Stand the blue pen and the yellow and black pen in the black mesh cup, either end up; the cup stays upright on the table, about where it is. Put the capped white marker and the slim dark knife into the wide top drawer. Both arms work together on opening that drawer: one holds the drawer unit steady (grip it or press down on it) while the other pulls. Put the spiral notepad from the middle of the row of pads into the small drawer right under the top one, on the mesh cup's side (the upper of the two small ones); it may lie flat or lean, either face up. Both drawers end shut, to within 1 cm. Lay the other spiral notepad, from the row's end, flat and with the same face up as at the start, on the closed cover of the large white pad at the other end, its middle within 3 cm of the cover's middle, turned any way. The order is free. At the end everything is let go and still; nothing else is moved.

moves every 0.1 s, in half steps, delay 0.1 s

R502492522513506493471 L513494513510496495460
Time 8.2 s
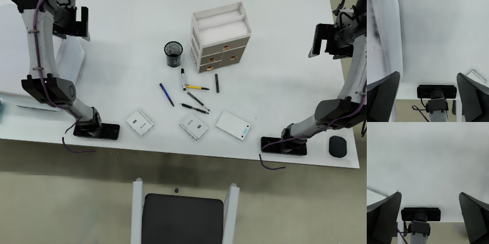C570 R628683391503588547600500493087 L399681405504590544600500490087

R506484544527510487471 L526486526519494490460
R471490553544508480482 L565478534535494485467
R438490552558504475500 L602466535547496482490
R394492546568496476500 L639456525558504477494
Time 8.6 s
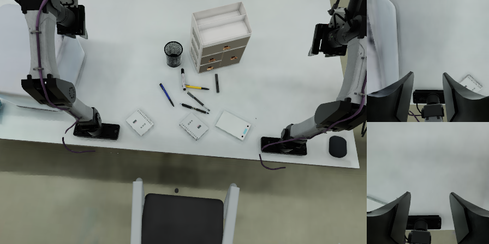C570 R622688395507583555600495496058 L407683408509586550599496490039

R376486551577492481500 L651446524564504472500
R365488561581492491500 L659458526558512475500
R363488565582494501500 L664466533552516477500
R361496567579494509500 L668470537549524482500
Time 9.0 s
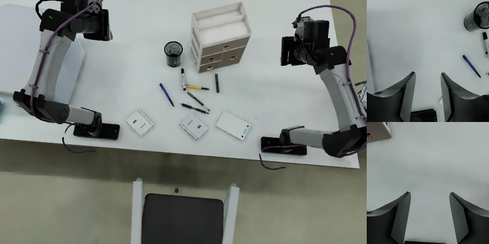C570 R596695397501565576598486512058 L433681407525571566596491474039

R357498563578492515500 L668466535549530486500
R364492555573494526500 L671448531551534485500
R368480546570492536500 L675442530551536483500
R378466545566494546500 L681442526549540484500
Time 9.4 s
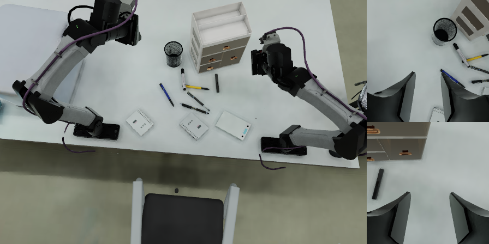C570 R572705401487544589596485522058 L461679407544556570587493451039

R381464543563492551500 L682442518549544482500
R393478534552492545500 L679458508541550484500
R400490527542492538500 L677468500535554487500
R430492520529496528500 L657494500520558494500
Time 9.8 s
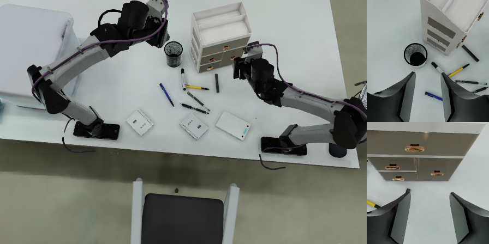C570 R555712403473525593595493529058 L487680408561546564573500431039

R459492514520500518500 L641508501508564499500
R483476512515504515500 L629512504500566502500
R495470509513506513500 L625516503496570502500
R499474508511506509500 L617518507494564503500
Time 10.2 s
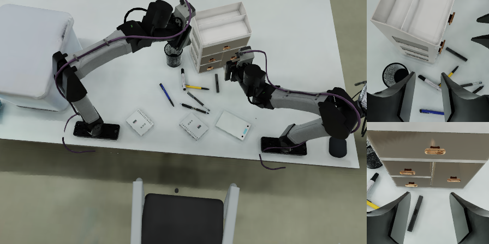C570 R549714404470519593595496531058 L508686409575550544550501413039

R499480506509506507500 L606522514494556503500
R500484504507506505500 L578510517498538498500
R500486504507506505500 L554494517502524496500
R500488504504504504500 L525486508502516496500
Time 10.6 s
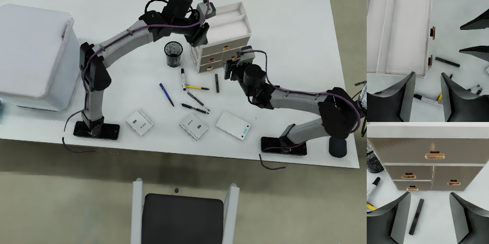C570 R549712405471516594595498530058 L521691413581552528533500405039

R500492504 L514478505503510494500
R500496502 L506486501502508496500
L506492499500508496500
L506492501500508496500
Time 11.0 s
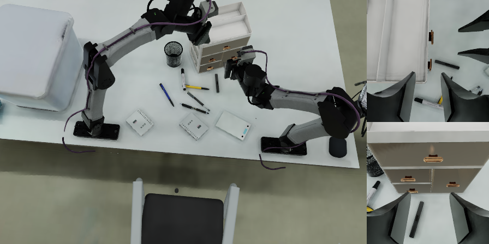C570 R550711405472515595596498529058 L523689414582551527531500405039

L506492501500506496500
L504494504
L504498502
L504502500
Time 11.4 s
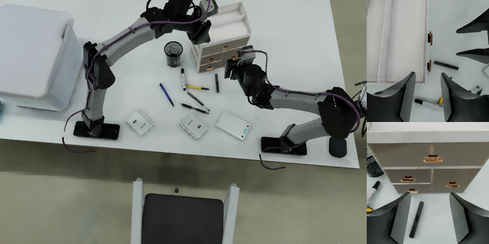C570 R550711405472515595596498529058 L523688414583550525529500404039

hold
hold
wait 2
R494502525 L520516516
R490506549500498500500 L539534529
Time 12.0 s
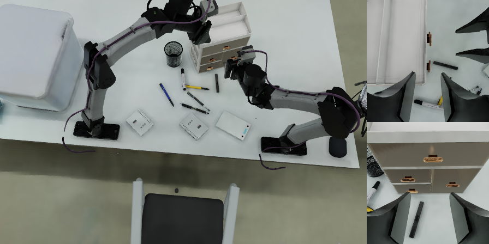C570 R549712405472515595596498529058 L524688414583550524528499404039

R488502549 L537536529
R487488555505494506500 L524544516
R481476554509490507500 L511530507
R477474556509490507500 L506518503505500493500
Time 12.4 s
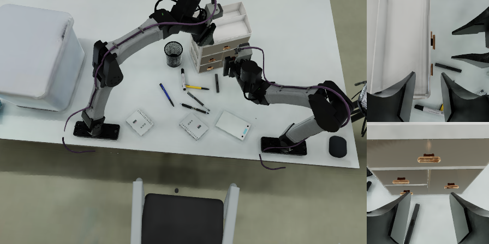C570 R549716413474518595596497527058 L528696418582552523528498404039

R476476550507490505500 L502518500506500495500
R478474540507492505500 L500508498505500493500
R479472534507492505500 L500492498507500491500
R483476530506494503500 L494494497506498495500
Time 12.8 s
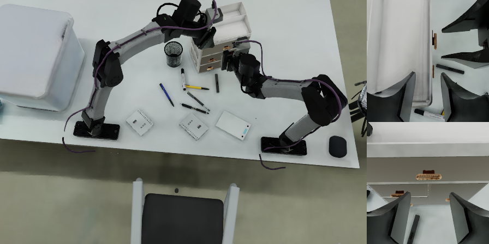C570 R547716419473517595596498528058 L529701418583550523527499404038

R484480528506494503500 L487498493
R488480523506494503500 L485498491
R490480523504494504500 L483498491
R488478525506494503500 L483498491
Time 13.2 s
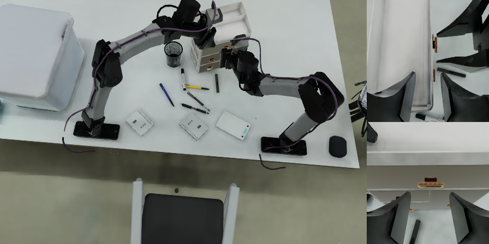C570 R546716421472517595596498528058 L530701419584548523527500404038

R488476525506494503500 L483500491
R490482519504494502500 L483498491
R491482515504496502500 L483498491
R491480513504496504500 L483500491
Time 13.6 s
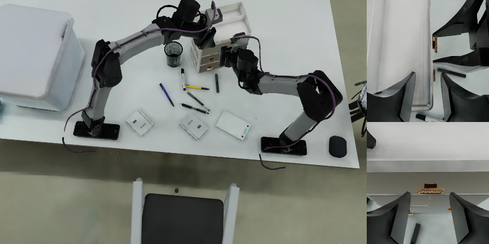C570 R546715423472516595596498529058 L530701418585548524527500404038

R493484511504496502500 L488500495
R495486511504496502500 L492500497
R495486511504496502500 L496502498
R495486509 L496502498
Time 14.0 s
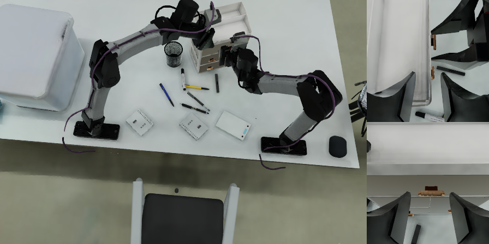C570 R545715424471516594596498529058 L529701418584548524527500404038

R497488506 L496502498
R496490504 L496502498
R496490504
R496490502
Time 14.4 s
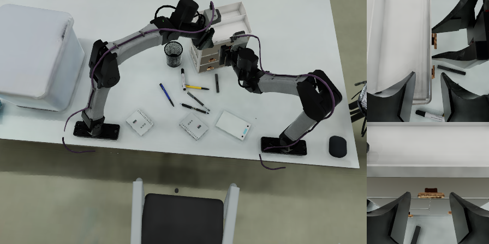C570 R545715424471516594595497530058 L528700418584549525528501404038

R498490502
R498492502
R498492502
R498492502
R498492502
R500494500
R500496500
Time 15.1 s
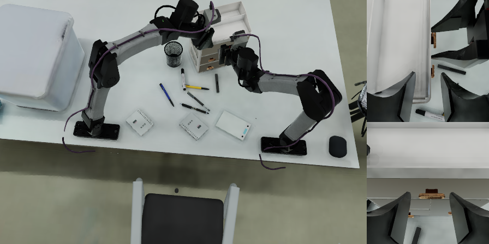C570 R545714424470515594595498531058 L528701418583549525528501404038

hold
hold
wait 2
L500508500
L498514498
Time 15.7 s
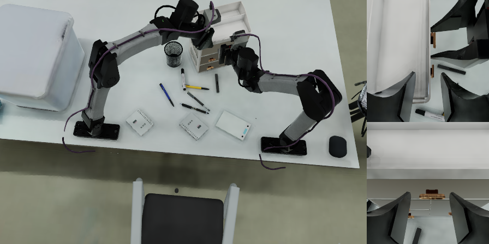C570 R545713424470515594595498531058 L528701418583549525528501404038

L498514498
L500514500
L500514500
L500514500
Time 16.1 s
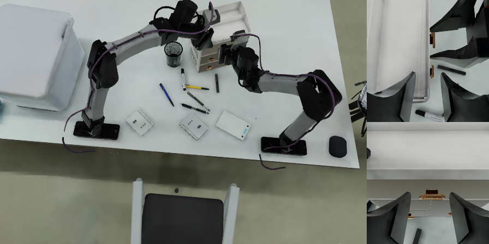C570 R544713425470514594595498531058 L527700418584548525528501404038

L500514500
L500514500
L500514500
L500514500
L500512500
L500514500
L500512500
L500512500
L500512500
L500512500
R500502498498500500460 L500510500498500502462
R500502498498500500460 L500508500498500502462
R500502500498500500460 L502502502498500500481
R498502498498498500466 L504498502
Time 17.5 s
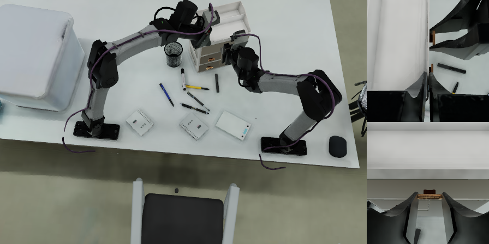C570 R545713425471514595595497530035 L527702417583550525529501404004

R500502498498498500466 L504498502
R500502498498498500466 L506498501
R503502492498500500490 L506498501
R507502485 L504498502
R515504470498504500490 L504498502
R522506454 L504496502
R534508429498506498490 L504498502
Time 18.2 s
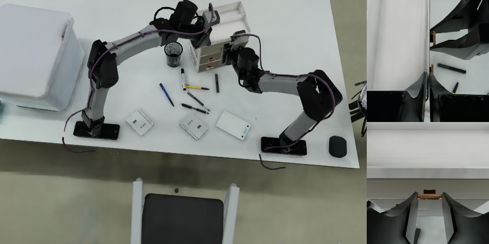C570 R546713423470514594595498530035 L527702417583549525528501404004

R538510414498506498490 L504498502
R533506417498504500490 L502496502
R526502427498502500490 L502496500
R516502450 L502494502
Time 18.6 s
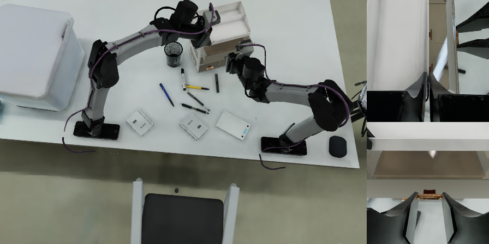C570 R550713411470514594595498531035 L527702417583550525528500404004

R511502465500500500490 L502492500500500500497
R506500477 L504490502
R504500482 L504488504
R503500486 L504488504
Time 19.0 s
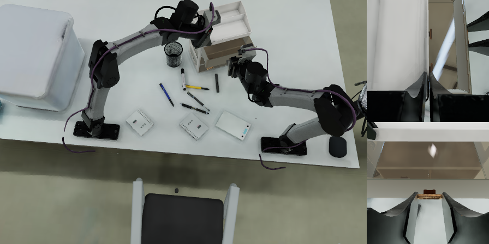C570 R551713409470515594595498531035 L527702417583551524528500404004

R503500486 L504488504
R503500486 L504488504
R501500488 L504488504
R499500492 L504488504504500496497
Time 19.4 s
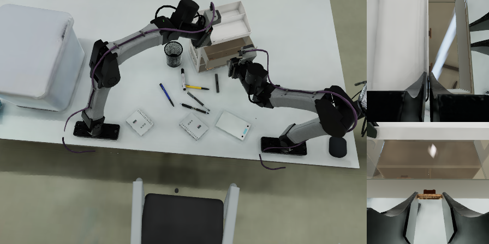C570 R551713407470515594595498531035 L527702417582551524528499404004

L504488504504500496497
L504488504504500496497
L504488504504500496497
L504488504504500496497
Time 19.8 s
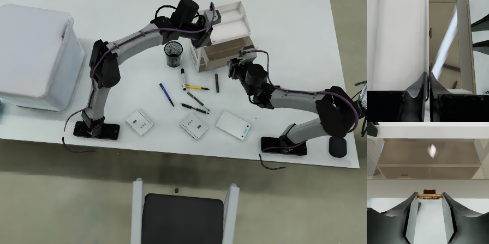C570 R551713407470514594595498530035 L527702417582551524528499404004

L504488504
L504488504
L504488504
L504488502
R500500500500500500520 L504490502504500496532
R500500500500500500520 L504490504504500496532
R500500500500500500518 L502490502504500498524
R507502505 L498496500
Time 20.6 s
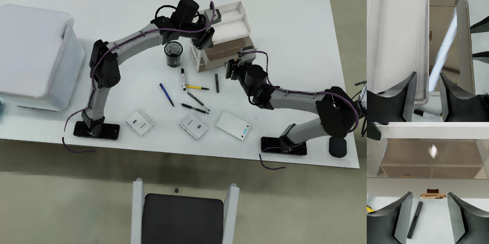C570 R550713406469514594595498532054 L528701418583550524528499404035

R509504507
R509504507
R507504505
R510510499498504498500
R514514495496504496500 L496498500
R522518482493506495500 L494500499500500504500
R531520469491510493500 L492504497499500506500
R536532451485514493500 L487488493497502506500
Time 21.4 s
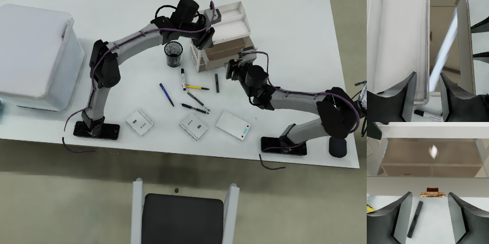C570 R552712405470513594595498531054 L528701418583550524528499404035

R535546439479516492500 L483470490495502509500
R519576440472520497500 L473446486501506506500
R509598447466526503500 L464434483507510505500
R500638454464534503500 L453424472528518503500
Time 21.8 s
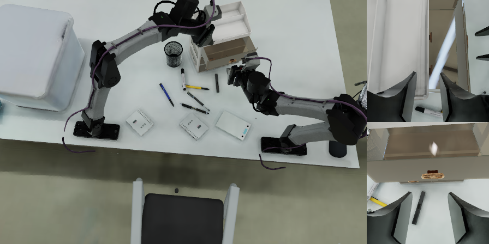C570 R551715396473518594596506527054 L527696417583551524527501404035

R494672454462540497500 L444394463552528499500
R494692454458538480500 L426394434570538500500
R496682456459536468500 L418402413581546503500
R486610481474528474500 L417448407581550513500
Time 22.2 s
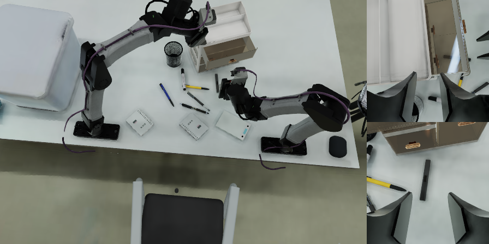C570 R547743389486540591599504513054 L515690411583551524513524404035

R480552498487520485500 L429488408582550519500
R500520502497514488500 L425556402569552534500
R514514501499512486500 L412606398557552547500
R522520496498508482500 L419616401535556555500
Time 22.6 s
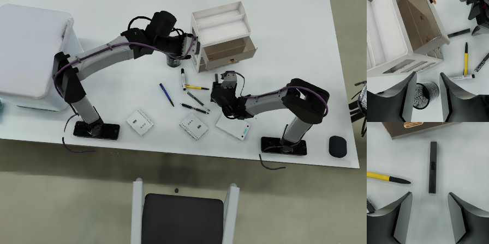C570 R542747389491544589600506507054 L503698394579558518481552417035

R522520496498508482500 L427614406517558559500
R520518496498506482500 L433602428506554564500
R520520496498506482500 L430610436499550572500
R518518494499504484500 L430622440491546581500
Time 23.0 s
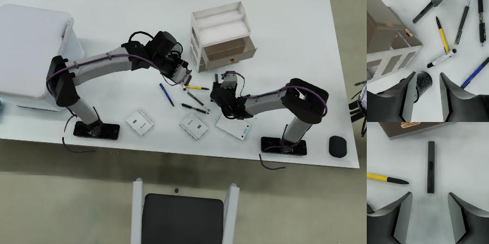C570 R543748389493544589600503506054 L495714384562578505447547430035

R514512495499502488500 L433614446489546581500
R510504497499502492500 L437604446489544577500
R506502499 L439600445489544573500
L455598452487534557500
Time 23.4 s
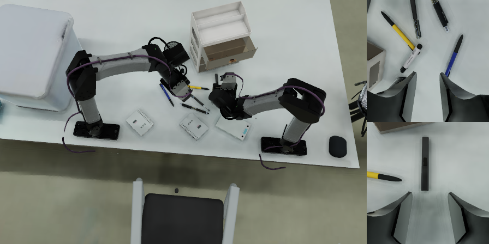C570 R544749389497545589600498504054 L491732379531595492420521443035

L466594461488524545500
L467564473491514531500
L468536477492508523500
L470512481493506515500
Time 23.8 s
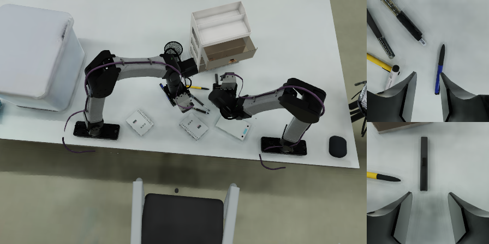C570 R545749389497545589600498504054 L490745375514598486414506450035

L472504480495504512500
L470504481495504512500
L470504481493502513500
L470506481493502513500
L470506481493502513500
L470504481493502513500
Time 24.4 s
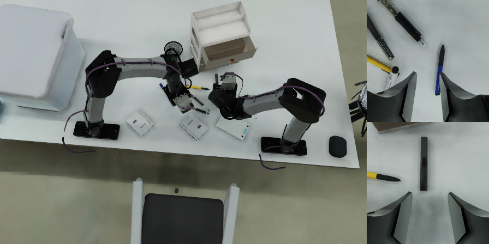C570 R545749389497545589600498504054 L489745375514598486413505451035

L474504482495502512500
L479504488495502509500
L487502493497500506500
L494502499
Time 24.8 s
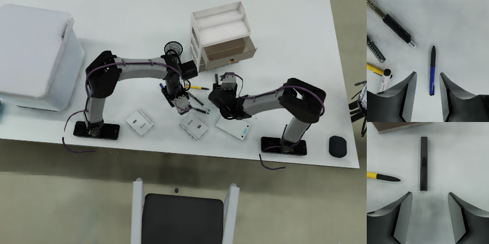C570 R545749389497545589600498504054 L486745373509598484412500452035

L498500500
hold
L504500502
L504500502
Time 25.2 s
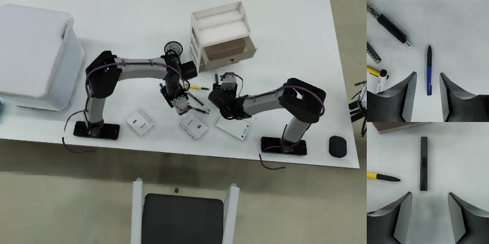C570 R545749389497545589600498504054 L486746373507598483412498452035

L504500502
L504500502
L504500502
L504500502
L504500502
L504500502
L504498502
L504498502
L504496502
R493506515500500500488 L504520500502500496507
R488510527498500500488 L502538498502500496507
R487508529498498500492 L502544498502500496505
R479500536 L498550498
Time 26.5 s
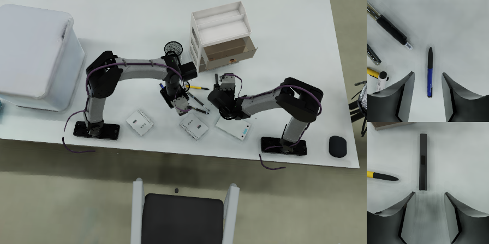C570 R545753390499546589600495504042 L485748373508598483412499452042

R473496539503496506500 L504546500
R471498539503496506500 L504542500
R477496530500496504500 L504532500
R480498520500496504500 L502526500
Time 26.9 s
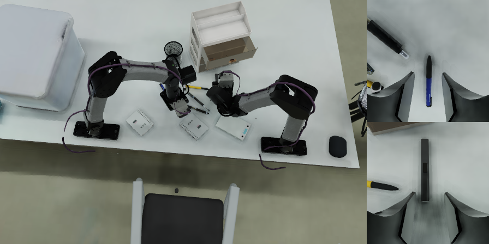C570 R544754394499546589600496503042 L486754373508598483412499452042

R481500514503496506500 L500524498
R485506511502496504500 L498526496
R487504509 L496524496
R491508507 L498518496
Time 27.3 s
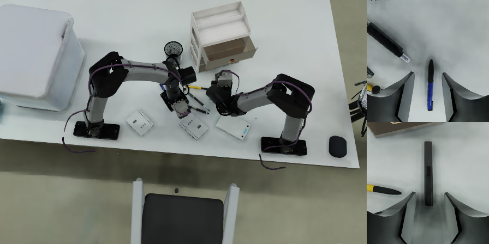C570 R542755395498545589600498503042 L486755373509598484412500452042

R495514507 L498514496
R496516504 L498512496
R498516502 L496512496
R500516500496496496500 L496512496
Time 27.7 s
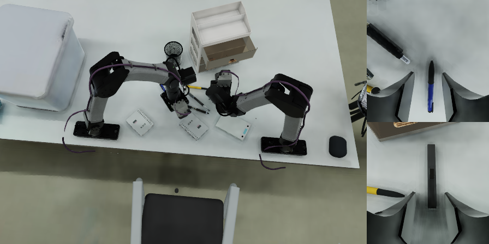C570 R541754396497543590600500503042 L486756373509598484412500452042

R502516498494496497500 L496510496
R502516498494496497500 L498506498
R502516498494496497500 L500504498
R502516498494496497500 L500504498
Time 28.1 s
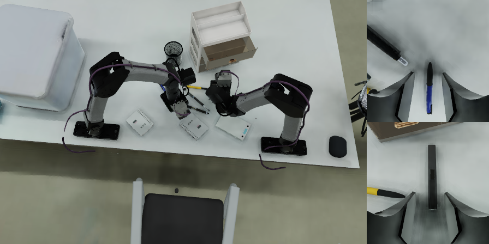C570 R541754396497543590600499504042 L486757373509598484412500452042

R502516498494496497500 L498504498
R504514498494498497500 L498506496
R504514496494498497500 L498504496
R504514496494498497500 L498504496
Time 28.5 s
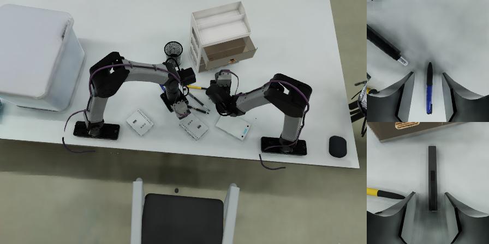C570 R541754396497543590600499504042 L486757373509598484413500451042

R503514494494498497500 L498504496
R503514494496498496500 L498504496
R503512494496498496500 L498504496
R503512494 L498504496
R503512494 L498504496
R502508498498498498460 L500504500500500500460
R498502500500500500460 L504502502502500498460
R496502498500498502476 L508502503502502496477
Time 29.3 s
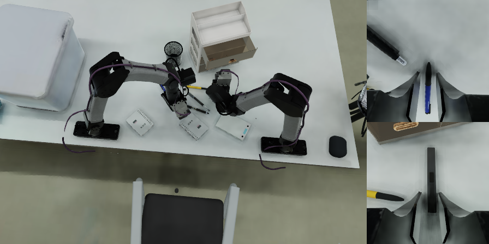C570 R541754397497543590600499503012 L485757373508598484413499450009

R494502497500498500488 L511502505502502496492
R497502494498498498488 L506498503502504498492
R499500492496496496488 L504496502500504498492
R510500483493498493490 L502482498498502498492
R522496476491500491490 L500468496494500499492
R532488455489498485490 L506448497489494487492
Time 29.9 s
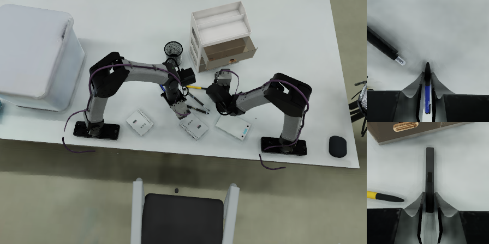C570 R541754397497543590600499503012 L485757373508598484413499450009

R544480434486496481490 L512426499482490478492
R550460407479476466490 L520380522476476456492
R546442387472458454490 L523338552472462436492
R550410385469442447490 L519306579473450426492
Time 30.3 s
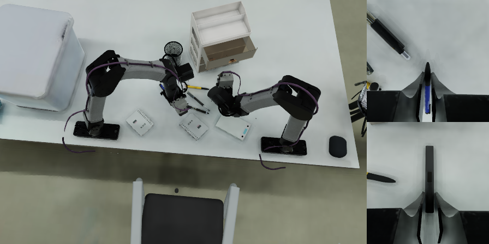C570 R546753386495555583598488514013 L486749376523594477419505442009

R560388390471436444490 L516294585475448420492
R567370397473432444490 L515302579475452422492
R566360404475430444490 L517304579475456420492
R558354408475426446490 L524306586475466420492
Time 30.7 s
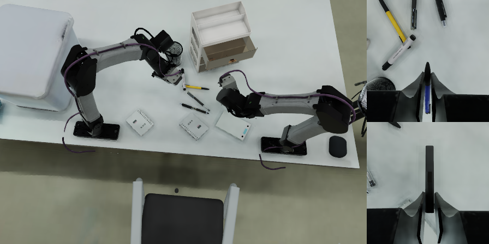C570 R552737370484572568583473548013 L483727390558578478445518418009

R560358410475424446490 L529308594476474418492
R530352435488412461490 L536298607482480415492
R499344462500400478490 L536298613484484415492
R481352512512392495490 L534312613483488419492
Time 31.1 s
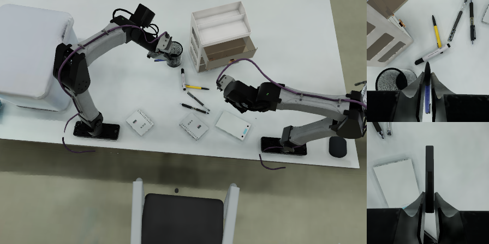C570 R553718358475584549551468580012 L485705407585550484469523408009

R475364553519386506490 L528328610479492426492
R497380581521390512490 L533384597466498439492
R508382586522388516490 L540426587459504451492
R508376588524392520490 L538476569465506467492
